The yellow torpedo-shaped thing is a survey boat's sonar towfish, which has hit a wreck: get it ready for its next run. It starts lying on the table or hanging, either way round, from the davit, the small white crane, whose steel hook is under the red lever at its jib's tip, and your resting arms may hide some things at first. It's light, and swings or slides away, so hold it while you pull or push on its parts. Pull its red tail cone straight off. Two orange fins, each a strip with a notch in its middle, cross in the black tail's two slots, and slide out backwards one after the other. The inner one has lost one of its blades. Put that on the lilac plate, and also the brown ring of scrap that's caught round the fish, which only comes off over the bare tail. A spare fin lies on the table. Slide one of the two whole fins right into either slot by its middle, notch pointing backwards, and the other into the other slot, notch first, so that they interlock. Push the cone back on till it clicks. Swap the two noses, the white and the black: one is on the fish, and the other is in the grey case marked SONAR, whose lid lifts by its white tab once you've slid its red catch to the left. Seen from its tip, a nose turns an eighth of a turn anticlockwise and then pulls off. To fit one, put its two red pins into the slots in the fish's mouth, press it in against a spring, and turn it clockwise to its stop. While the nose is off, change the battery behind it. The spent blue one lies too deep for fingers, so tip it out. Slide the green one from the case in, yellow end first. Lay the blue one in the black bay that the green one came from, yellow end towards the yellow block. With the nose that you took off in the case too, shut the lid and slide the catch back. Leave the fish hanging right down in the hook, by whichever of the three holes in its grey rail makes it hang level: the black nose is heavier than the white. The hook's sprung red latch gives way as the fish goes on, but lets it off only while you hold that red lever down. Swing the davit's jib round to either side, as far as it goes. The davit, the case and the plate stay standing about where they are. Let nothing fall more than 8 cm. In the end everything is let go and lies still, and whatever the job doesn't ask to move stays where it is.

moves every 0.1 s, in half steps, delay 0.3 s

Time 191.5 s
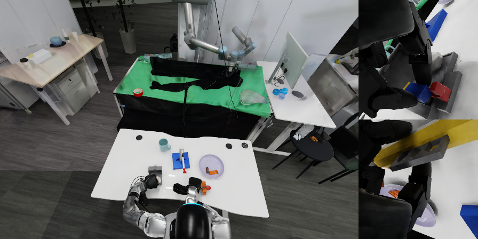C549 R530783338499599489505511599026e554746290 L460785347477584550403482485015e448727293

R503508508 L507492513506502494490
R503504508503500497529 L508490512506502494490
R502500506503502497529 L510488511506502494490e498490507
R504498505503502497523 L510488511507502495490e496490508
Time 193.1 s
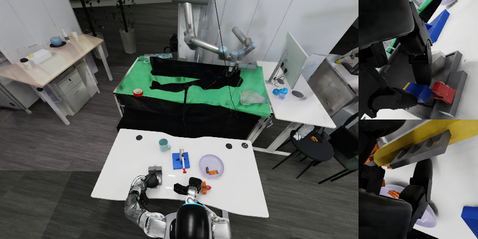C549 R532785340501600492506507600045e553746289 L460785349479583552402484485015e449727295

R500500500500500500505 L503502508508508504490
R500500500500500500505 L503508508508506504490
R500500500500500500505 L503514503503506503490
R500500500500500500505 L503514497
L504512494
L508508493
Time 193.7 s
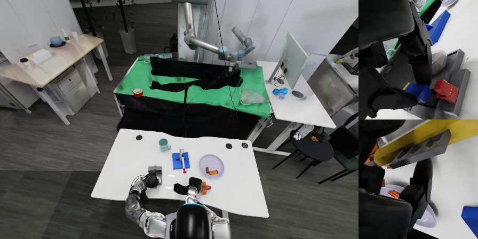C549 R532785340501600492506507600045e553746289 L460785350479581555402484486015e450727296

L511508490
L510506492498502501516
L506504494499502503516
L502504495499502503512
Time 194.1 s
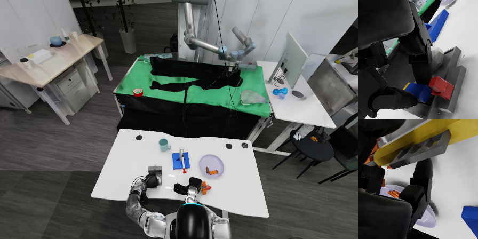C549 R532785340501600492506507600045e553746289 L461786350479581555402484487015e450728296

L502502495500502500508
L502490493500500500507
L503478490500498500506
L505472490499484492505
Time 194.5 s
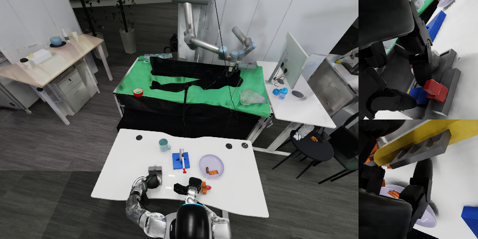C549 R532785340501600492506507600046e553746289 L462787349479581555402484487019e450728295

L511474488500472481505
L511476488502462474500
L508472493504458475500
L507476502504472482500
